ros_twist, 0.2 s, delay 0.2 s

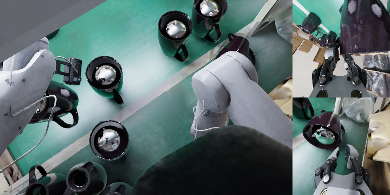R 321 -408 105, 42 -82 -38, -77 -55 33, 18. L 557 200 366, 36 22 -91, -85 48 -22, 6. Camera 184 38 1045, 26 -13 -96, -45 -89 0

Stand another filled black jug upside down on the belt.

right_twist: {linear: {x: -0.001, y: 0.000, z: -0.002}, angular: {x: 0.00, y: 0.00, z: 0.00}}
right_gripper: {position: 0.018}
left_twist: {linear: {x: 0.044, y: 0.104, z: -0.088}, angular: {x: 0.27, y: 0.08, z: 0.07}}
left_gripper: {position: 0.000}
